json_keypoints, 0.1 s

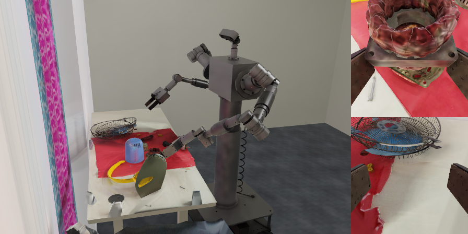R 372 -436 164, 78 1 -63, 3 -100 1, 78. L 478 170 73, 54 -54 -65, -71 -71 -1, 71. Camera 940 1674 876, -32 -88 -34, -94 34 0
{"right": {"points": [277.9, -437.6, 239.3, 370.3, -387.1, 163.7, 372.8, -484.9, 164.7]}, "left": {"points": [413.1, 233.7, 151.0, 445.7, 137.3, 72.8, 510.4, 201.8, 73.7]}}

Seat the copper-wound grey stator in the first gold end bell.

{"right": {"points": [277.1, -437.4, 236.5, 369.4, -386.7, 161.0, 372.0, -484.5, 162.0]}, "left": {"points": [413.1, 233.7, 151.1, 459.9, 151.4, 73.1, 496.1, 187.4, 73.5]}}
